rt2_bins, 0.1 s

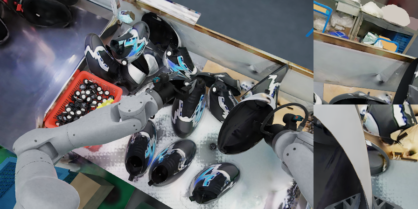R 467 -211 285, 47 13 -87, 5 -99 -12, 7. L 529 90 254, 90 -32 -29, -20 -90 38, 83. Camera 152 15 992, 31 16 -94, 45 -89 0

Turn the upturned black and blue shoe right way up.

0 128 128 128 128 128 128 253 119 108 138 133 127 123 0
